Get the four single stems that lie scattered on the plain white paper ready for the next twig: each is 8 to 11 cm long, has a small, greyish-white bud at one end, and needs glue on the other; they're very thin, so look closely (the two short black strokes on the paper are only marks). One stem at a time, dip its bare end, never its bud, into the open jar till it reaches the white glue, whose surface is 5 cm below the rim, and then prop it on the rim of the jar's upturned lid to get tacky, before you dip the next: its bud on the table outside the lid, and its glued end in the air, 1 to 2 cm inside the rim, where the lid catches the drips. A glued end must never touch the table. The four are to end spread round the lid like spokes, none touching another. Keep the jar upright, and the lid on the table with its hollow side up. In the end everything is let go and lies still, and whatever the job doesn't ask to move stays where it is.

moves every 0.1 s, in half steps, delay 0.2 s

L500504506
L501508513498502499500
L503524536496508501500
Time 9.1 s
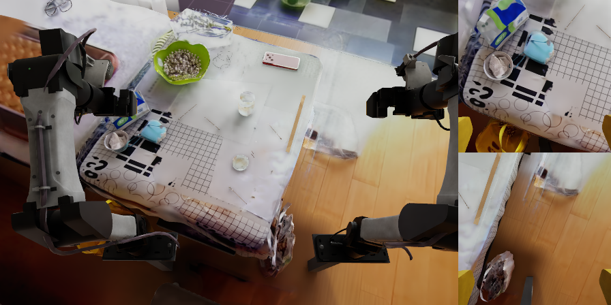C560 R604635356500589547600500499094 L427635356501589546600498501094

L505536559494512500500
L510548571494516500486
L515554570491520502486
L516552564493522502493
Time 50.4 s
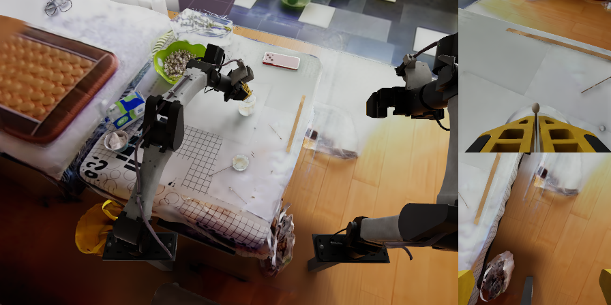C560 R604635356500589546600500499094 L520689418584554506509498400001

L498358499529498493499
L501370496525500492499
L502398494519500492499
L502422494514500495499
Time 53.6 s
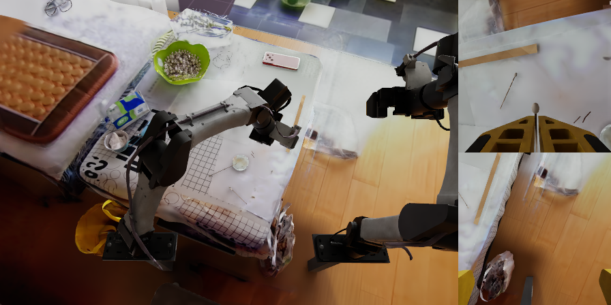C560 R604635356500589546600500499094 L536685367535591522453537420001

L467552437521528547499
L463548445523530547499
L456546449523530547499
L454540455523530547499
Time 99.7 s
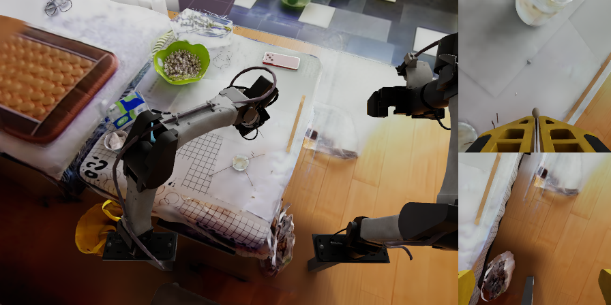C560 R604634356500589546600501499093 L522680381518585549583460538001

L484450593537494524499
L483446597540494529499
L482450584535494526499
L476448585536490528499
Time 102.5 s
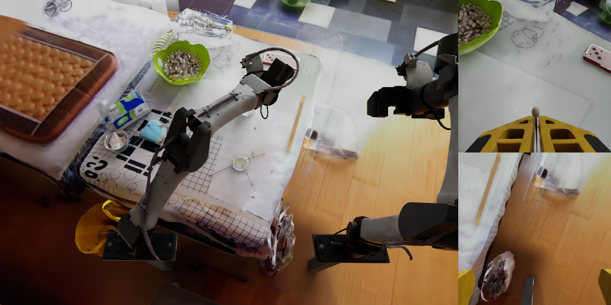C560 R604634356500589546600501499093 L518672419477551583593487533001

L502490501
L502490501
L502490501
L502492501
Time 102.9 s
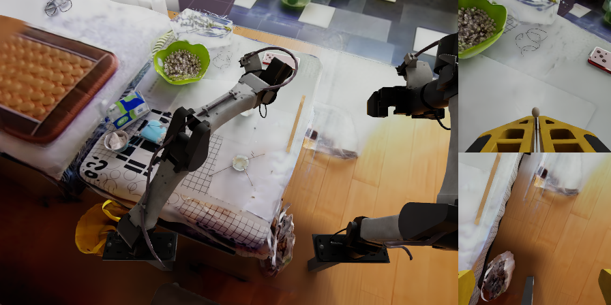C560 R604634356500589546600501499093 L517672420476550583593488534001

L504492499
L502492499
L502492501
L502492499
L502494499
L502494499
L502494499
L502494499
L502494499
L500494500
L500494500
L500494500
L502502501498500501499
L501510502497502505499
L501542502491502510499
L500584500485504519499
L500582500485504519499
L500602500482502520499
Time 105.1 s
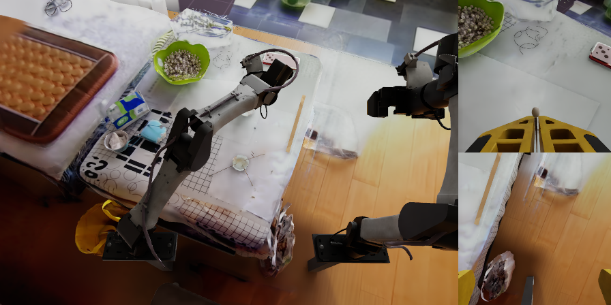C560 R604634356500589546600501499093 L518677420475551582594492533001

L495584495484502514499
L495584495486502515500
L495584495486502515499
L495584495484502514499
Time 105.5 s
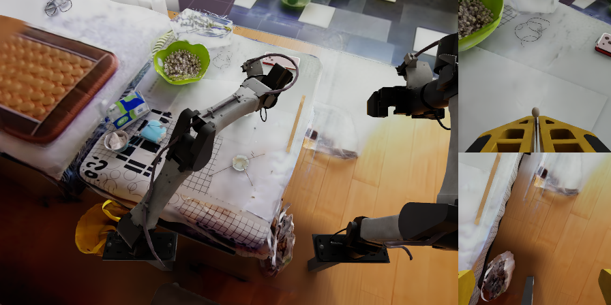C560 R604634356500589546600501499093 L518680420475552581594495533001

L495582495486500513499
L495580495486500513500
L496574493486500513499
L495566495487500511499
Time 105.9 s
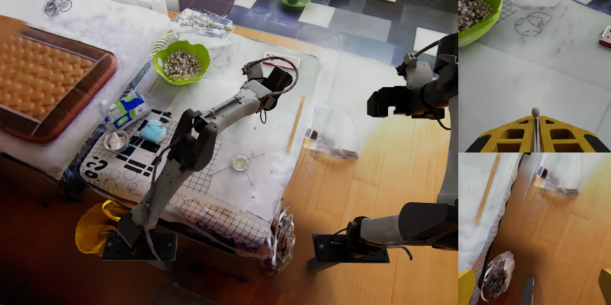C560 R604634356500589546600501499093 L518684420473553580594497533001

L495560495489500510499
L495558495490500508499
L495558495489500510499
L495558495489500510499
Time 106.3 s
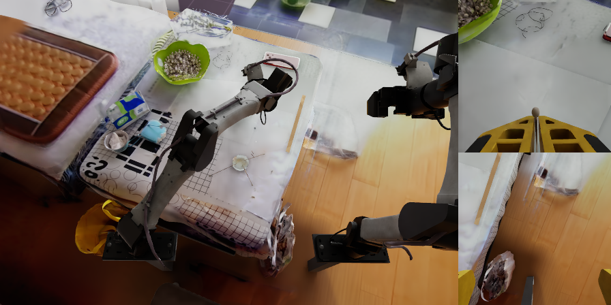C560 R604634356500589546600501499093 L518685420473554580594499533001

L495556495490500508500
L495550495492500508499
L495534495495500505500
L497522495
L497522495
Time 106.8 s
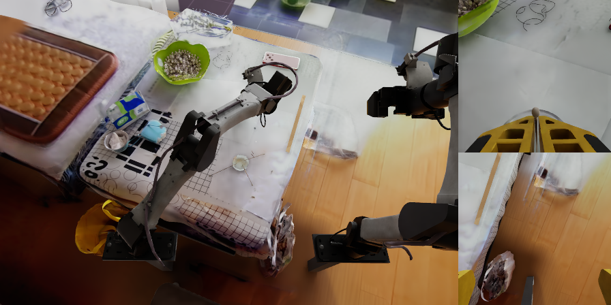C560 R604634356500589546600501499093 L517689420472555579594502533001

L495522497
L497522497
L497522495
L499476498503502497499
L499432498508502492499
L497390497512502485499
L497350497518502480499
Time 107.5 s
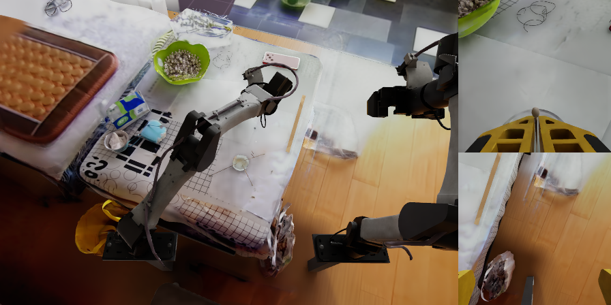C560 R604634356500589546600501499093 L517689420471554579594502533001

L498352499518502480499
L498362501520500480500
L497386503516500486499
L497408503514500487499
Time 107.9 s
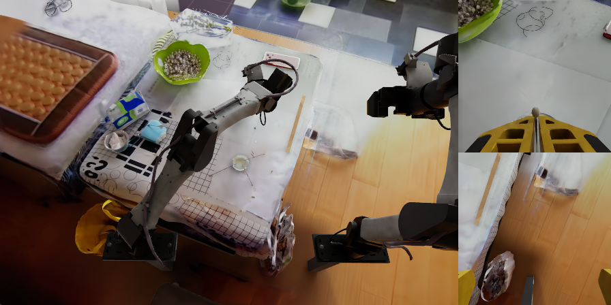C560 R604634356500589546600501499093 L517683419473554580595499532001

L497414503513500489499
L497412503513500489499
L497416503513500489499
L496428501509500490499
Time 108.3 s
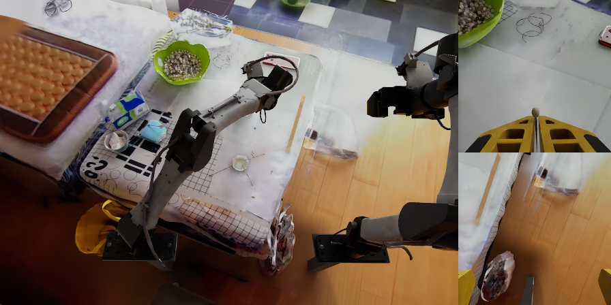C560 R604634356500589546600501499093 L517680419474553581595497532001

L496452501502502492499
L492478498490508491499
L489498493478512488499
L488500482469518484499
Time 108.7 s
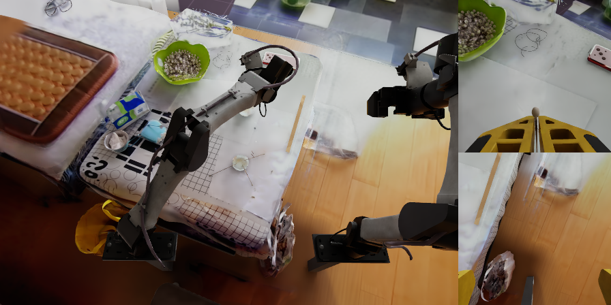C560 R604634356500589546600501499093 L517670419477552582594491532001

L491496473462520478499
L495504464459520475499
L502516461458520472499
L507532458455518474499
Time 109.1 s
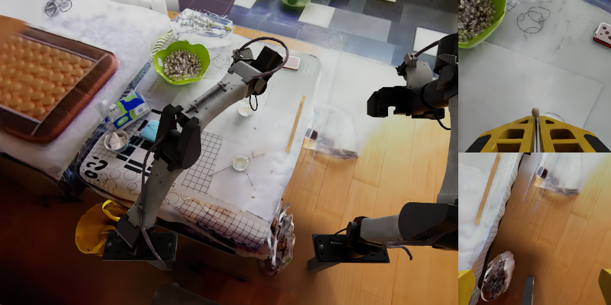C560 R604634356500589546600501499093 L512670415485567573596492527001

L506546452453516475500
L507550448451512475499
L509548444451510475499
L507544442451506475499
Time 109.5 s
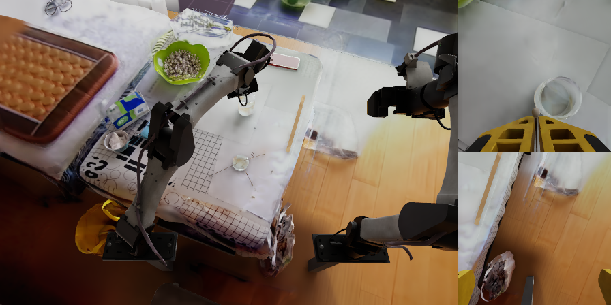C560 R604634356500589546600501499093 L508674408496584555597490522001

L509540442451504473499
L509546442451502475499
L509554442448500476499
L509568442447496480499
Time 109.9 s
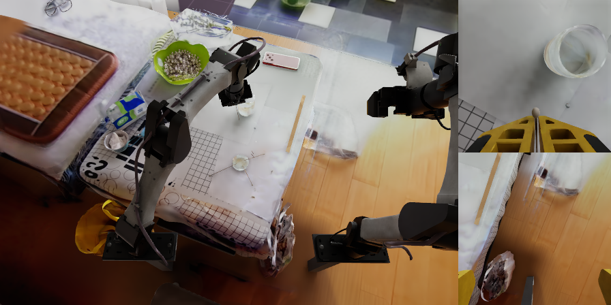C560 R604634356500589546600501499093 L506681398507596528597487522001

L509582442444494483499
L510596440441492487500
L506608438437492489499
L506604439439490490499
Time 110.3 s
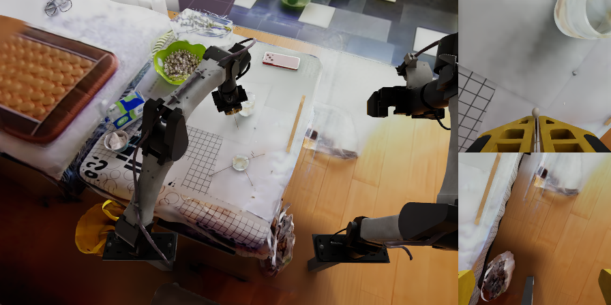C560 R604634356500589546600501499093 L505684390514599508595484526001

L506592446442488491499
L510570461456490493499
L510568470464490495499
L511564474470492496499
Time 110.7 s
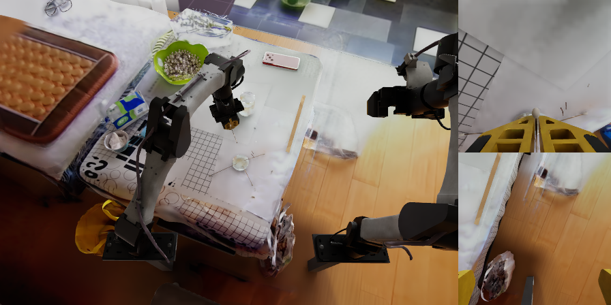C560 R604634356500589546600501499093 L503694382517597482594489533001

L505566472469492500499
L502564476472492503499
L503564482477494502499
L502558484481494503499
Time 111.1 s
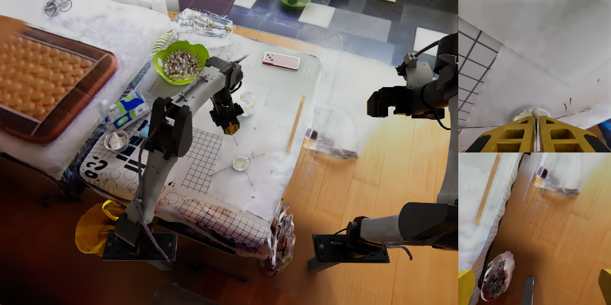C560 R604634356500589546600501499093 L504698379520594472593491536001

L502558484481494503499
L500562484480494505499
L498564483480494505499
L498562483482494506500
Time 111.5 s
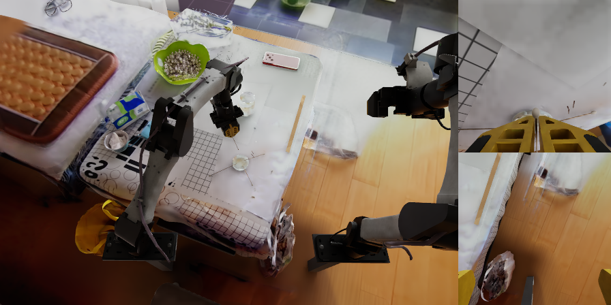C560 R604634356500589546600501499093 L504699378520593471593491537001

L498560483482494506499
L498558483482494506499
L498558483482496506500
L498558483482496506499
L498556483482496506499
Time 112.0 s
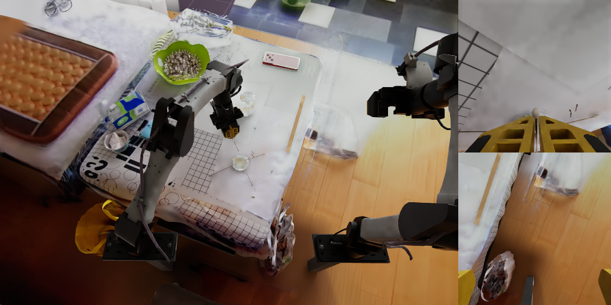C560 R604634356500589546600501499093 L504701378520593469593492537001

L500552485484496504499
L500550485484496504499
L499540487486496505499
L500526492491496504499
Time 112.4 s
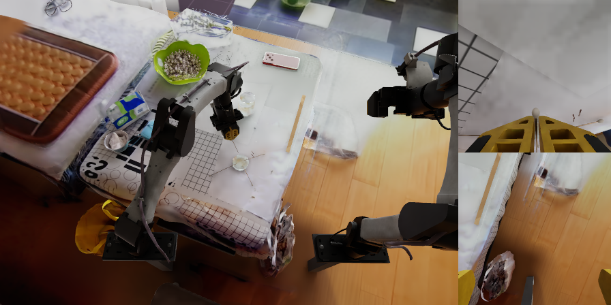C560 R604634356500589546600501499093 L504704377519592467593494537001

L501508496
L502496501
L502494501
L502494501
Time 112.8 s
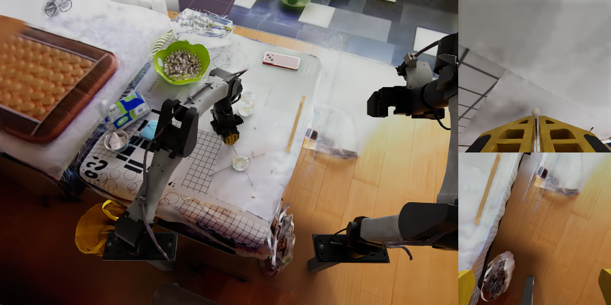C560 R604634356500589546600501499093 L503709376518591462592498539001

L502496501
L501496502
L501496502
hold
hold
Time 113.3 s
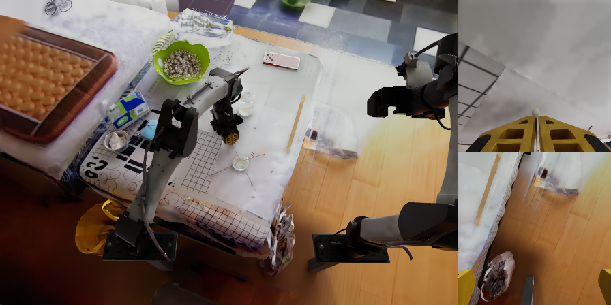C560 R604634356500589546600501499093 L503708376518591463592498540001

hold
L501504496498500499499
L504508493494498498499
L503520490492498500499
L499532487489498501499
L499530489491498502499
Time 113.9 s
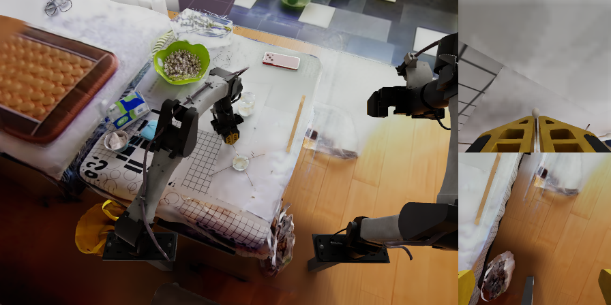C560 R604634356500589546600501499093 L504708376519591462592497540001

L498522491493498502499
L497514495
L497514495
L497514495
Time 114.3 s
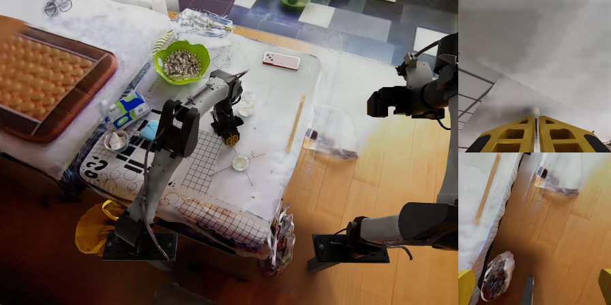C560 R604634356500589546600501499093 L504710375519590460591499541001

L497514495
L497514495498500501520
L497512495498500501520
L497512495498500501513
L495512497
L495510497
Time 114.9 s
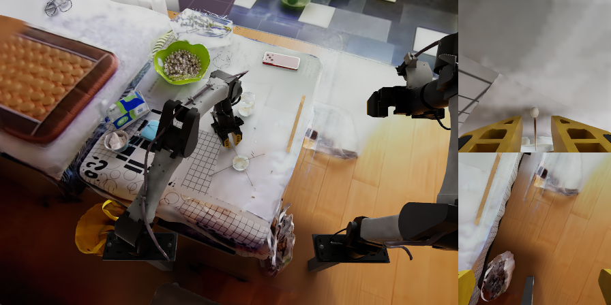C560 R604634356500589546600501499093 L504710375520589459591499541019

L495510497
L499478504506502500500
L503446511514502495500
L506416518521500491500
L508386523528500487500
L505380526531502485500
L502388525530502487500
L487382527533502486500
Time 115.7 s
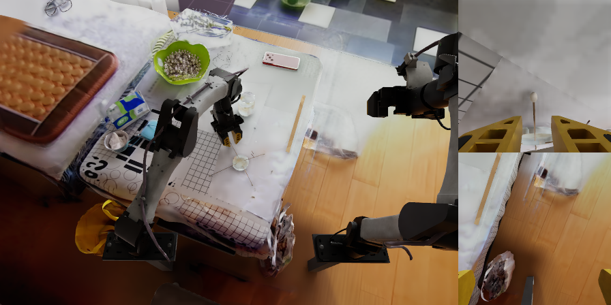C560 R604634356500589546600501499093 L504706375521590462591496541019

L472368528537504487500
L461348531543506485514
L457334530548508482514
L466362520541508486520
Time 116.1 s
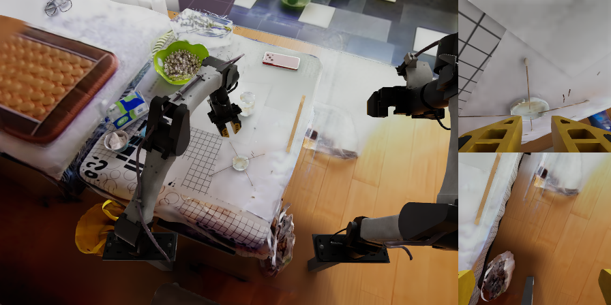C560 R604634356500589546600501499093 L503693378526592472590487541023

L476396512534508490514
L488436505522508495507
L493456502516508496500
L495458503515506498500
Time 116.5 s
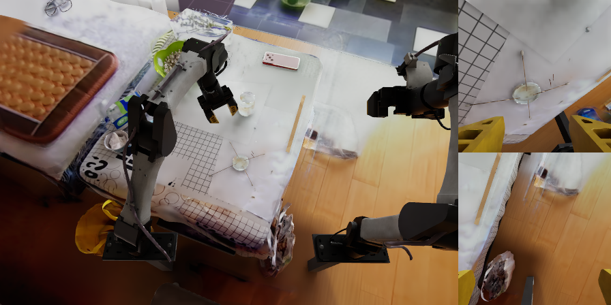C560 R604634356500589546600501499093 L498677381532594486590476537046

L495460503513506497500
L495460503513504497500
L495458503514504495500
L496460501513504497500
